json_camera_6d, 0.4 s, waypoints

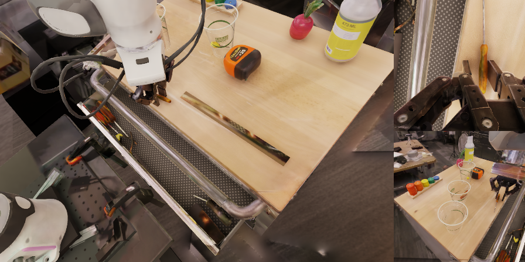R -97 -85 575, 2 40 91, 56 -76 33, 26. Camera 451, -20 -46 -86
{"arm": {"position": [-0.097, -0.085, 0.575], "rotation": [-0.831, -0.503, 0.237, 0.556, -0.764, 0.328], "gripper": 0.026}}

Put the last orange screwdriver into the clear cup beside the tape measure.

{"arm": {"position": [-0.091, -0.102, 0.573], "rotation": [-0.780, -0.599, -0.181, 0.537, -0.790, 0.297], "gripper": 0.027}}
